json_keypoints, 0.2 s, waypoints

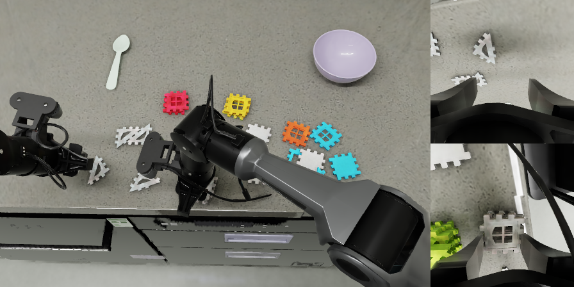R 261 56 39, -2 12 -99, -97 24 5, 47. L 288 299 90, 43 -13 -89, 20 98 -5, 62. Camera 4 -5 715, 45 4 -89, 2 -100 -3
{"right": {"points": [263.3, 41.5, 157.8, 293.2, 47.6, 37.0, 228.1, 63.5, 40.3]}, "left": {"points": [236.4, 315.1, 197.2, 296.3, 339.4, 88.2, 280.4, 259.4, 92.2]}}

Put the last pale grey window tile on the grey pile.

{"right": {"points": [262.6, 39.9, 158.7, 270.5, 51.7, 39.0, 249.1, 56.8, 40.1]}, "left": {"points": [236.3, 315.0, 197.2, 296.3, 339.7, 88.2, 280.3, 259.1, 92.2]}}
